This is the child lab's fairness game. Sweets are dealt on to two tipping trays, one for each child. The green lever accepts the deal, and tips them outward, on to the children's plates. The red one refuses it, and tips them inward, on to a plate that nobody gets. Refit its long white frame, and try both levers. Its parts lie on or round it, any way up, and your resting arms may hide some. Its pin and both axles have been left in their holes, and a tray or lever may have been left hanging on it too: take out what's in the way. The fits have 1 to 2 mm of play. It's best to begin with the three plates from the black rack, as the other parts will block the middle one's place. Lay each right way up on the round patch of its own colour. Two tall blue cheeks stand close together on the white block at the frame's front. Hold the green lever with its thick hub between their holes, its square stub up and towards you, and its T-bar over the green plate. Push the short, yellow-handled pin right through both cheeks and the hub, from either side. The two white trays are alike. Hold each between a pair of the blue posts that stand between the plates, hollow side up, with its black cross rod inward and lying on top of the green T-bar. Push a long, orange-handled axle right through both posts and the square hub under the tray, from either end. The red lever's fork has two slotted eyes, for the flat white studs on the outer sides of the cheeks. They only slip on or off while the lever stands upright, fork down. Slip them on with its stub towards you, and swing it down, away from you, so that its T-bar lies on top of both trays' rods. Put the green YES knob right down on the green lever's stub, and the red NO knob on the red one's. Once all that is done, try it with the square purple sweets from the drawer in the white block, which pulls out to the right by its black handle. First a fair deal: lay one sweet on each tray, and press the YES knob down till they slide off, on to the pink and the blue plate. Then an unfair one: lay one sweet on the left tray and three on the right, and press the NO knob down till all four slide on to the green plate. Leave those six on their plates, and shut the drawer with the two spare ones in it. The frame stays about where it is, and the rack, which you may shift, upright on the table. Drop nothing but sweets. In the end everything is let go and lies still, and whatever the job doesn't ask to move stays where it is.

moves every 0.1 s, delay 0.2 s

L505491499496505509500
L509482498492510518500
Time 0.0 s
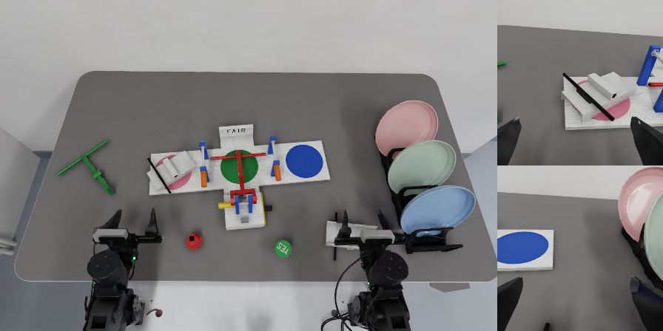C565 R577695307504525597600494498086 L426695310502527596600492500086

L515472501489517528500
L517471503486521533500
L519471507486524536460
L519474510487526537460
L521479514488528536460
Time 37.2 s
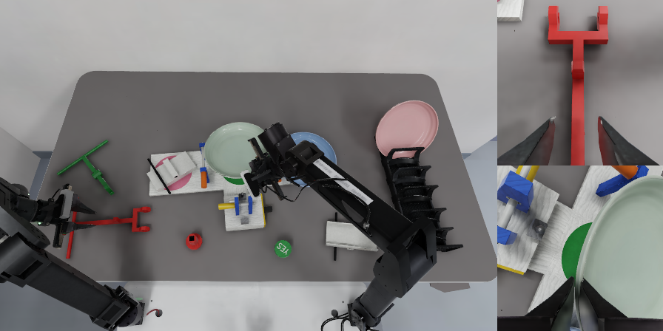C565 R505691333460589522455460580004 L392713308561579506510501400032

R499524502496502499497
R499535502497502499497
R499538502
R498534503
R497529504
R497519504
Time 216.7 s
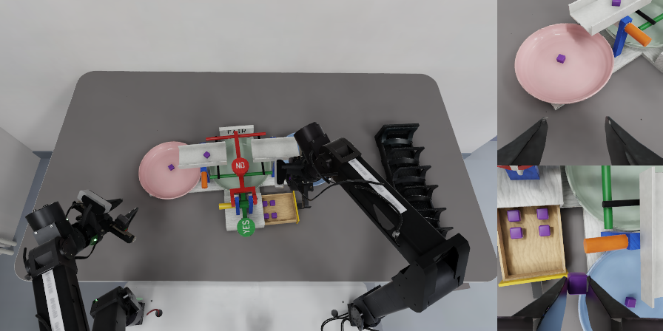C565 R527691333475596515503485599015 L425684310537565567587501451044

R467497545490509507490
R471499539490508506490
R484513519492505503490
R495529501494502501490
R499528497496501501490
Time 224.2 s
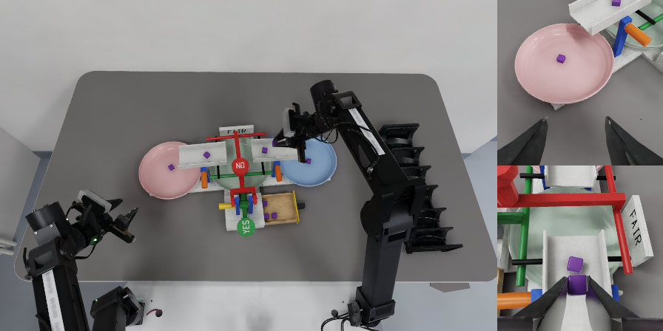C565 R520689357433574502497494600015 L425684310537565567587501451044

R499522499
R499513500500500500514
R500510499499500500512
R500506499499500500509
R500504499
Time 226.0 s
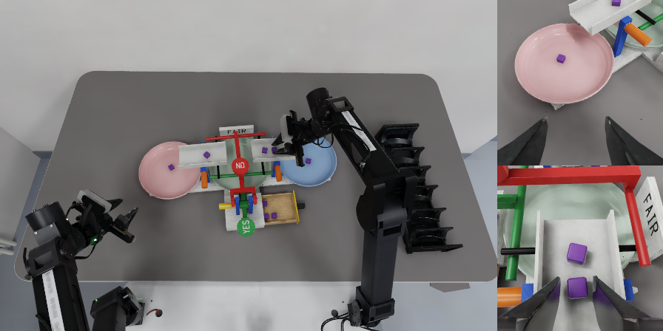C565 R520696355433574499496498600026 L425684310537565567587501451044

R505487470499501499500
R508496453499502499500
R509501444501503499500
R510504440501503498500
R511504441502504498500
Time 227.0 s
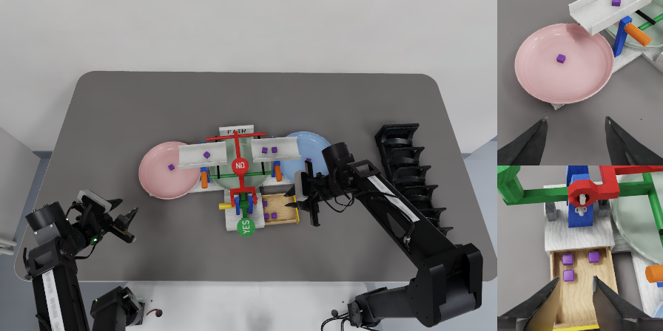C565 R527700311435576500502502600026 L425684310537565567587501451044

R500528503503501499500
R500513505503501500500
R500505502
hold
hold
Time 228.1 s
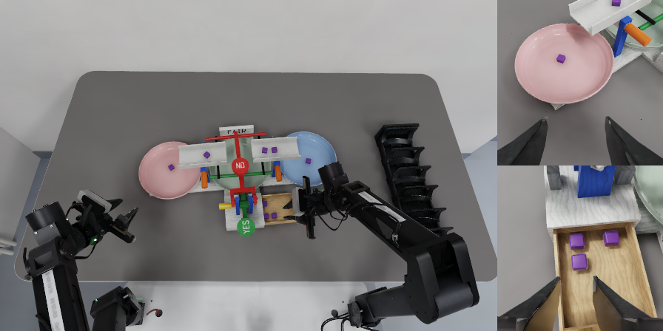C565 R528712311435576502503500600026 L425684310537565567587501451044

hold
R494509501501501500500
R487517502501502500500
R486518502
R488514504
R490512503
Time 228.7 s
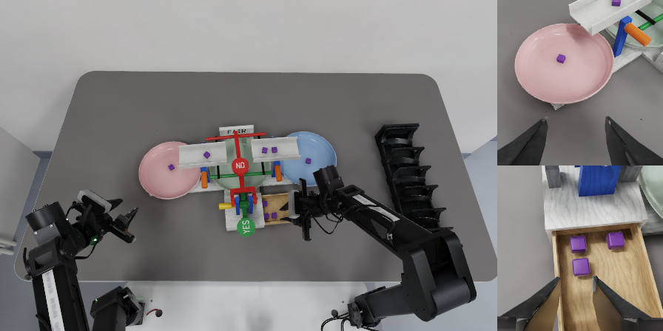C565 R524717310435576503504499600026 L425684310537565567587501451044

R490512502
R495508501499501500474
R499505499499501499474
R501503499499501499486
R501503499499501499486
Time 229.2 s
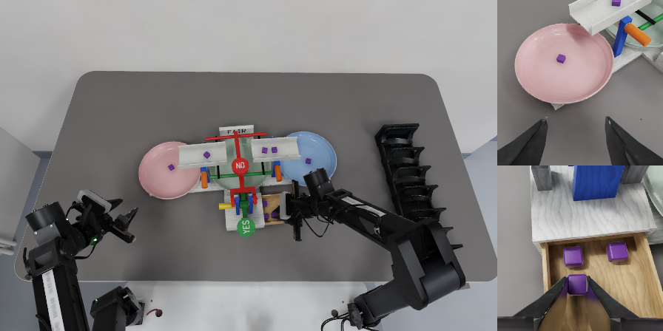C565 R521720312435576505505498600015 L425684310537565567587501451044

R501503499499500499486
R508494499
R515486498
R518479499
R515477501
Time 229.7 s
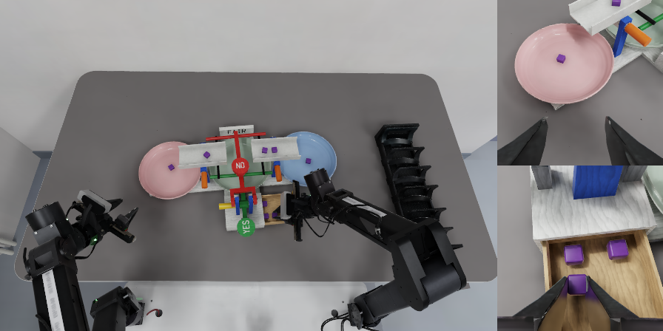C565 R524719310436577504506500600015 L425684310537565567587501451044

R508485500
R502492500
R498495501
R498495502
R497495502
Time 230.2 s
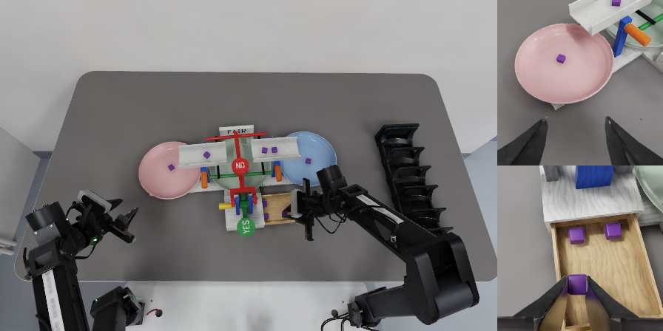C565 R528714310437577504506500600015 L425684310537565567587501451044

R497495502
R498496502
R499498501
hold
hold
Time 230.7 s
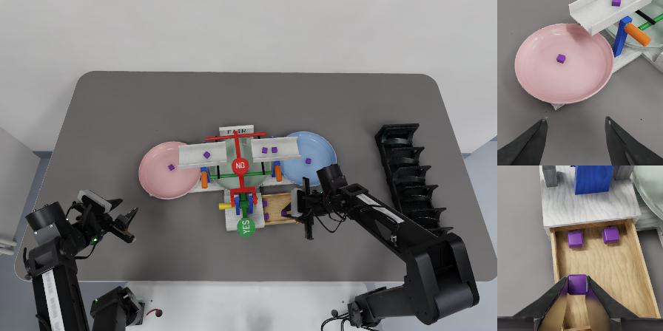C565 R527713311436576504505499600015 L425684310537565567587501451044

hold
R500485500
R500471501
R500453510
R501444516500499499490
R502458537500497498490
R503478554499495497490
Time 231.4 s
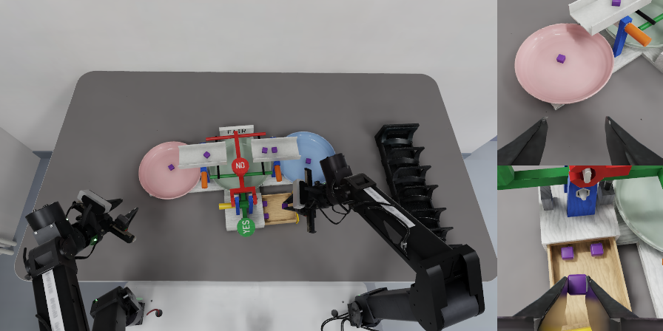C565 R527697316435576506505497600015 L425684310537565567587501451044

R504495564498495496490
R503494565499494497490
R502495560500494498490
R502496555499495498490
R501511530498496499490
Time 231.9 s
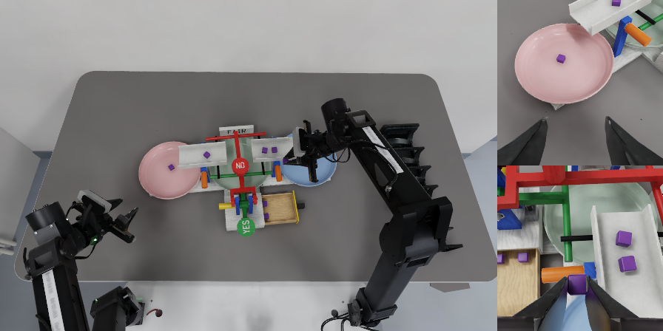C565 R528688348437577503498494600015 L425684310537565567587501451044

R501526508497498499490
R500527499497499499490
R499523501
R500515501499500500514
R500509500499500500512
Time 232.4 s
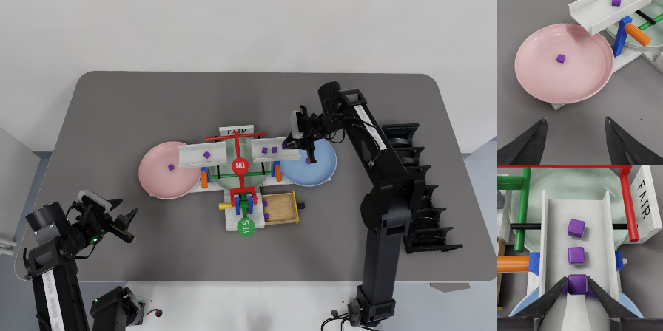C565 R528694356438578500495496600015 L425684310537565567587501451044

R500506499499500500510
R500506499
R500505499
R500504499
R500504499
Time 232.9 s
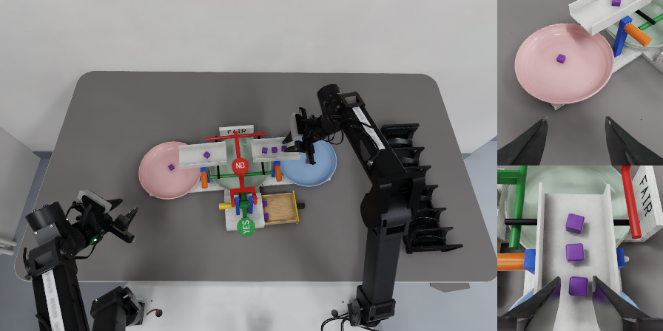C565 R528696356437578500495496600026 L425684310537565567587501451044

R500503499
R500502499
hold
hold
hold
hold
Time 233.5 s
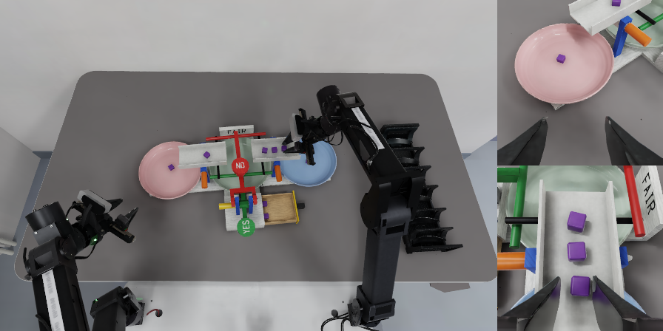C565 R528697356438578499495497600026 L425684310537565567587501451044

R499488499
R499476499
R488464491505496496500
R478461482508492492500
R464459472514487487475
R459458468518485485475
R454469466521485484487
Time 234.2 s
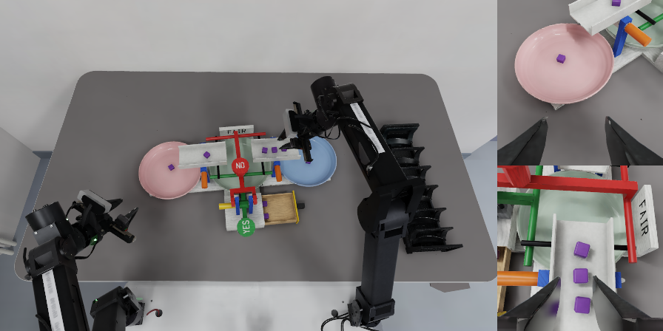C565 R520683351443582501485488598014 L425684310537565567587501451044

R452480465523485484500
R459493472522488487500
R466500480520491490500
R484509493513497494500
R494514501508500498500
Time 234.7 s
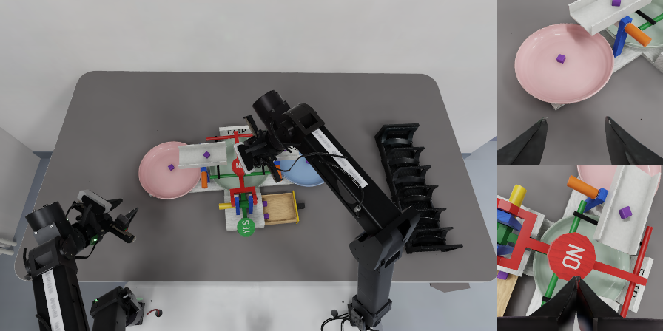C565 R498676334461591515456467584000 L425684310537565567587501451044

R501512506504502500500
R501506508503502500500
R500502506
R501503506
R501505506
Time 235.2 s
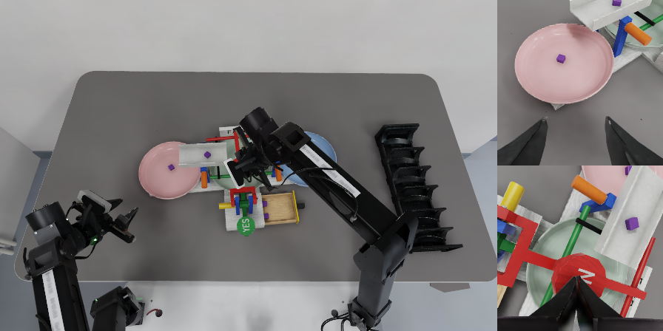C565 R496681334462590519454463581000 L425684310537565567587501451044

R502506506
R502506506
R502506505
R503506504
R503506504
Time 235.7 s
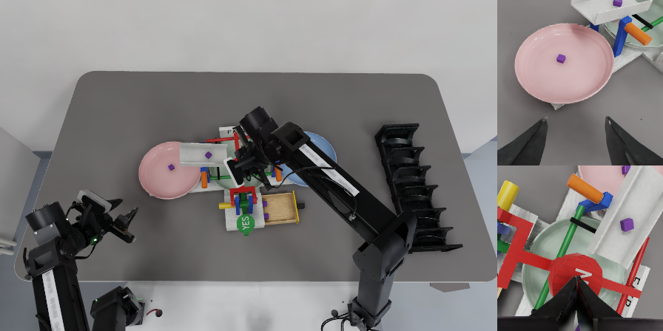C565 R496682335461590520455463581000 L425684310537565567587501451044

R503506504
R503506504
R503506503
R503506503
R503506503
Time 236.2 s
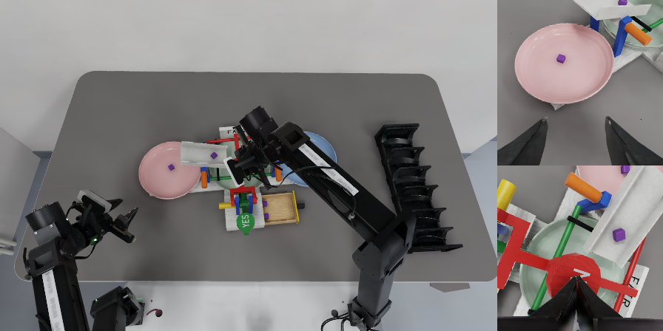C565 R496682336461590520455462581000 L425684310537565567587501451044

R503505503
R504505502
R503504501
R503503501
R503502500
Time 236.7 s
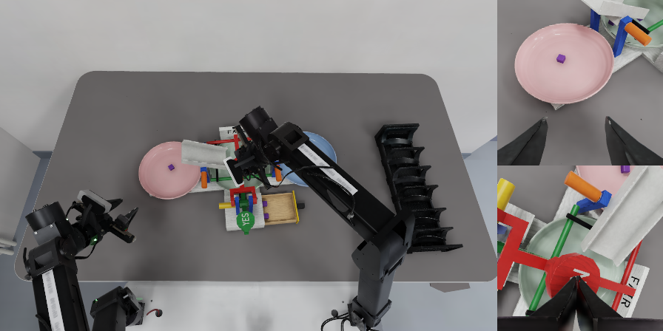C565 R496683336461590521455462581000 L425684310537565567587501451044

R503502500
R502502500
R502502501
R502501501
hold
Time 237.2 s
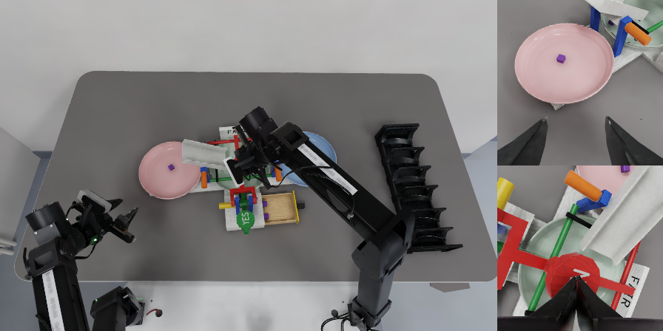C565 R496683336461590521455462581000 L425684310537565567587501451044

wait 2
R501498498
R501495497
R501492495
R501490493
R499481493
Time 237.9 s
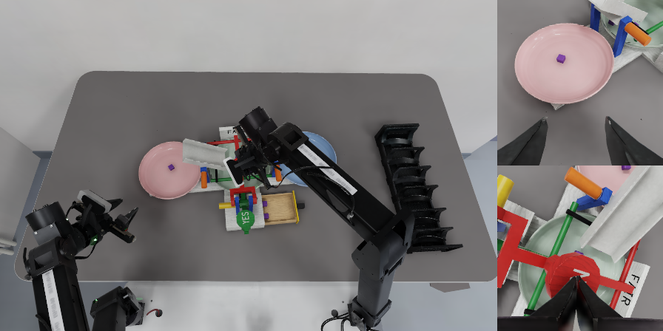C565 R497683337463590522455462581000 L425684310537565567587501451044

R498472493499499503500
R508475488494501507500
R519482483490503509500
R539493474483507514500
R548498469480509518500
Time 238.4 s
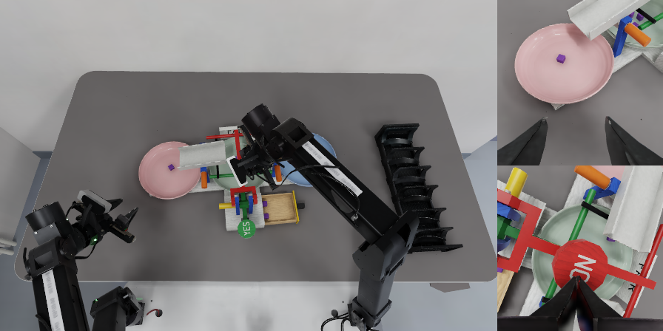C565 R504680333467593517458470585000 L425684310537565567587501451044

R552500468480512523500
R551500469483513526500
R549501470487514529500
R548502473490516531500
R537517479495514528500
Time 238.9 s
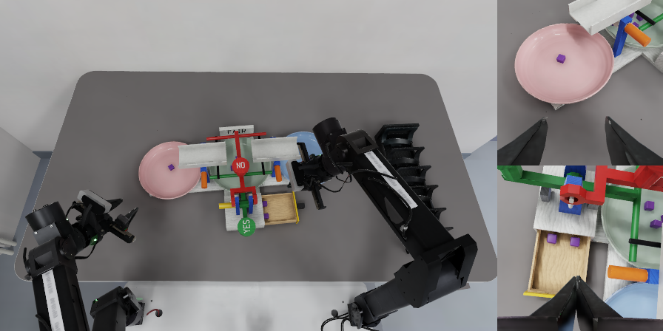C565 R534688318446584498487494599000 L425684310537565567587501451044

R527531486499511524500
R511543496504505517500
R501548505507502511500
R489537509508499507500
R484525512508500506500
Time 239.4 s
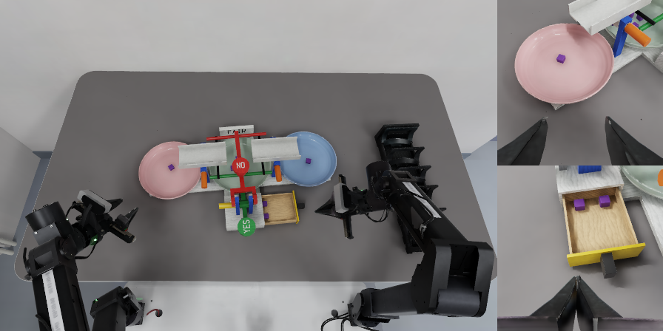C565 R549711308427568501506506600000 L425684310537565567587501451044

R477509512508500506500
R474501510506500506500
R475492509505500506500
R478489507504500506500
R478487506504500506500
